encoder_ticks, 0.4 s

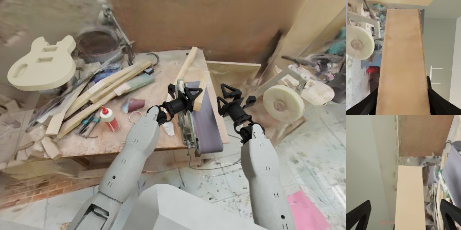R joints -9 -7 24 88 -101 -24 -3, 643 75 398, 69 73 0, 0 0 -100, 84. L joints -6 9 1 -100 103 35 -5, 600 159 389, 82 -58 -2, 2 0 100, 52. Torso joints -96. Base. Head 24 58. Camera 128 78 968, 49 21 -85, 40 -92 0
1946,1967,2320,3047,895,1780,2013,84,1979,2156,2059,914,3214,2445,1987,52,-96,0,0,2048,2323,2705

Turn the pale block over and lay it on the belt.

1945,1970,2323,3046,897,1783,2012,83,1980,2169,2052,911,3220,2440,1989,12,-96,0,0,2048,2323,2705
